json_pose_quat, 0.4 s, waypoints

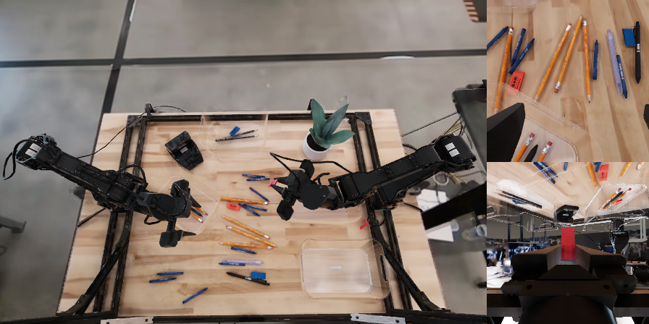R 11 -81 187, 44 77 -46, -86 51 1, 19. L -97 163 182, -9 -67 -74, -99 10 3, 79. Camera -307 7 1033, 42 1 -91, -1 -100 -2
{"right": {"position": [0.011, -0.081, 0.187], "rotation": [0.448, -0.424, 0.743, 0.260], "gripper": 0.019}, "left": {"position": [-0.097, 0.163, 0.182], "rotation": [0.277, 0.628, -0.689, 0.230], "gripper": 0.079}}

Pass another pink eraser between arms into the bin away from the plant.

{"right": {"rotation": [0.448, -0.425, 0.743, 0.259], "gripper": 0.000}, "left": {"position": [-0.094, 0.184, 0.177], "rotation": [0.279, 0.644, -0.670, 0.242]}}
